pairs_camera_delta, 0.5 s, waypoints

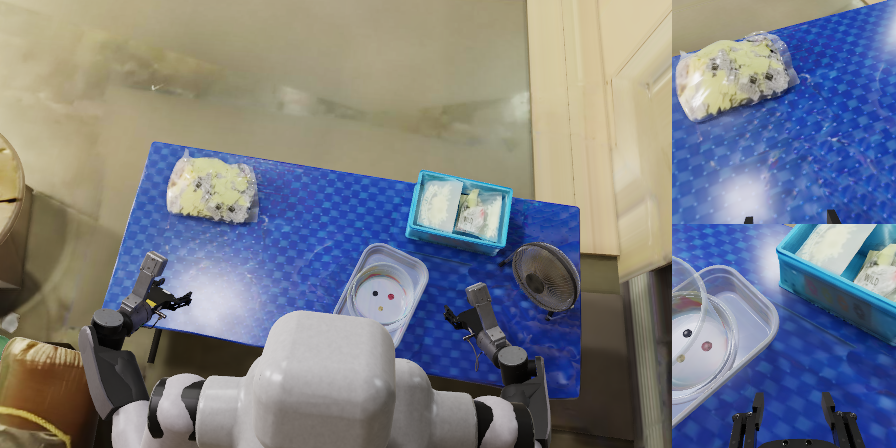R 310 206 1409, -25 -36 90, 94 -31 14, 55. L -401 161 1392, 26 -23 94, 88 45 -13, 70. Camera 1548, 0 -31 -95

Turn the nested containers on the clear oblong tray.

R: position x=-53 y=-91 z=+52 rotation rx=-22.6 ry=+1.1 rz=-23.7 grip=-27
